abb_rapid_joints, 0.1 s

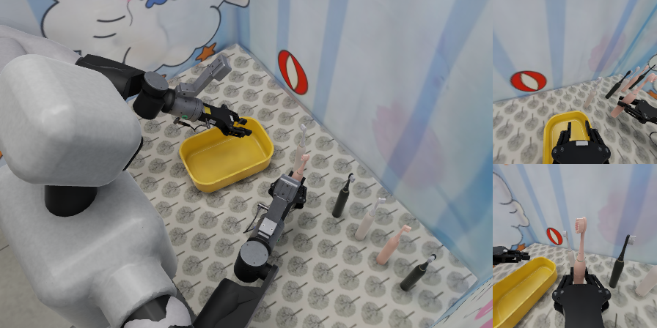R joints -17 11 -19 -116 10 19 2, 442 -31 142, 86 45 -23, 43 -89 -14, 24. L joints -33 75 61 -127 -86 16 24, 432 164 155, 69 -40 -60, -39 -91 15, 36. Camera 12 -403 1118, 32 42 -85, 80 -60 0
T_ROB_R: MoveAbsJ [-17.4,10.8,-19.0,-116.0,10.3,19.0,1.9], vmax, fine, tool0;
T_ROB_R: g_MoveTo 24.0;
T_ROB_L: MoveAbsJ [-32.7,75.1,61.4,-126.8,-86.2,16.1,24.2], vmax, fine, tool0;
T_ROB_L: g_MoveTo 35.6;

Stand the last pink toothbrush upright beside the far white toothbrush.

T_ROB_R: MoveAbsJ [-17.4,10.1,-19.7,-113.6,6.7,16.3,-1.6], vmax, fine, tool0;
T_ROB_R: g_MoveTo 0.0;
T_ROB_L: MoveAbsJ [-34.4,74.8,60.5,-124.2,-90.8,21.3,25.6], vmax, fine, tool0;
T_ROB_L: g_MoveTo 36.4;
